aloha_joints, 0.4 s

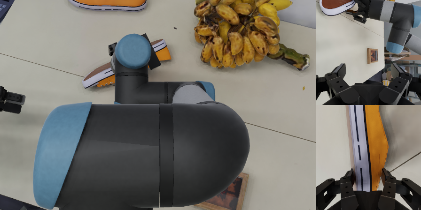R joints -162 -55 110 -166 -78 63, 568 123 52, 28 31 -91, -63 -66 -42, 48. L joints -163 -94 144 -135 -153 13, 327 261 220, 23 -87 -44, -3 -46 89, 85. Camera 100 -140 941, 40 13 -91, 30 -95 0
[-2.838, -1.648, 2.508, -2.357, -2.677, 0.226, 1.00, -2.836, -0.959, 1.911, -2.903, -1.363, 1.105, 0.56]

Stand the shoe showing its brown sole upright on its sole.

[-2.838, -1.648, 2.508, -2.357, -2.677, 0.226, 1.00, -2.795, -1.080, 1.869, -2.685, -1.437, 1.323, 0.09]
